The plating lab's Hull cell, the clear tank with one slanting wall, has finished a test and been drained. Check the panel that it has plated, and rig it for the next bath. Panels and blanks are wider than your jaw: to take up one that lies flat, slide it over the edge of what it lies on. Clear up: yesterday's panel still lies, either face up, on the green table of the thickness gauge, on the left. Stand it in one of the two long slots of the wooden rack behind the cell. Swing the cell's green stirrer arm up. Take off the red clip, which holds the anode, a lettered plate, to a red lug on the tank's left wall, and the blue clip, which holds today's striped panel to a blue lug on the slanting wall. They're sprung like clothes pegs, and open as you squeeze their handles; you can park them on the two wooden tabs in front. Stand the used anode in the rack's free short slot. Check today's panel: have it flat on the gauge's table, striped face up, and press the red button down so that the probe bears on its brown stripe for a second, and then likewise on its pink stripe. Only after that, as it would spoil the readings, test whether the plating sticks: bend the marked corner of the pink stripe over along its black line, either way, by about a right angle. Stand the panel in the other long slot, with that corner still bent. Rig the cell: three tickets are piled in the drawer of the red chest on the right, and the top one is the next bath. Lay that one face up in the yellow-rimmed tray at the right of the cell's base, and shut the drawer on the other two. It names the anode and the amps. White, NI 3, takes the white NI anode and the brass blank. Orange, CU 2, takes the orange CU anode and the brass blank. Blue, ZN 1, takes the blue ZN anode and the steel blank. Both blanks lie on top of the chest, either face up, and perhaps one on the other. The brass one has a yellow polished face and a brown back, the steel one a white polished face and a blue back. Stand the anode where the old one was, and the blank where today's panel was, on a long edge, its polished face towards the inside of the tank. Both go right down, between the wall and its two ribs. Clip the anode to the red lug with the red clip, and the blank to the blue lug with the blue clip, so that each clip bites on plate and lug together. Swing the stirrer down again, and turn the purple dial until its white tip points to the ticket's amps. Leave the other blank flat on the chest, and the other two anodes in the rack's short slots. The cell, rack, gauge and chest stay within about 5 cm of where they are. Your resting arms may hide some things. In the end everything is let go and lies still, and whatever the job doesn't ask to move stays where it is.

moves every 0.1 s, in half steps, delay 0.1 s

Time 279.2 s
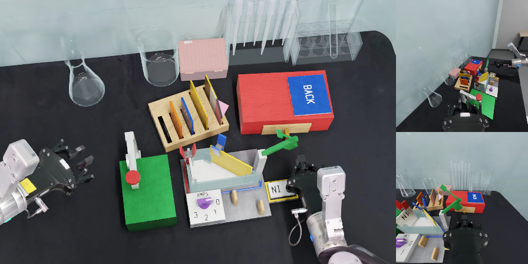C565 R550743352485526595599500516000e619705239 L448713340563542566566516427017e379661227

R493498532
R493496536
R496496530
R496494520
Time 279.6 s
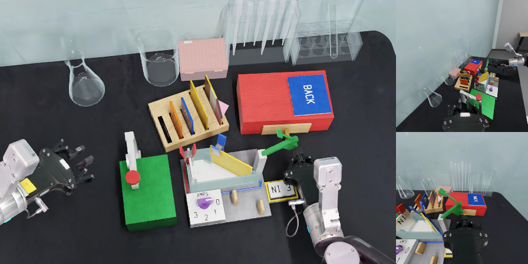C565 R549743357485525595599500516000e617707241 L448713340563542566566516427017e379661227

R497490514
R492476505
R486462501
R466444497
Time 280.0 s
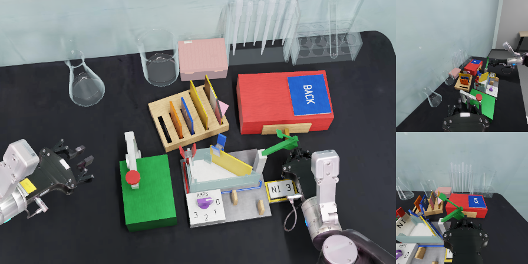C565 R548741358485526595599500516000e615708243 L448713340563542566566516427017e379661227

R448430494
R426436492
R417450489
R409478487
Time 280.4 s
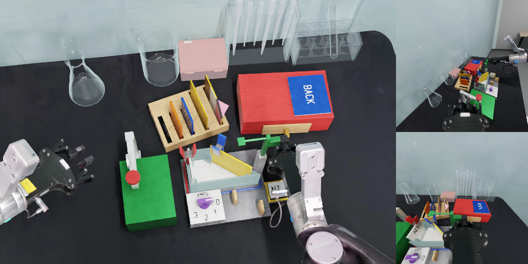C565 R538730357486526596599499515000e611711246 L448713340563542566566516427017e379661227

R407496486
R417524487
R429540488
R452542492
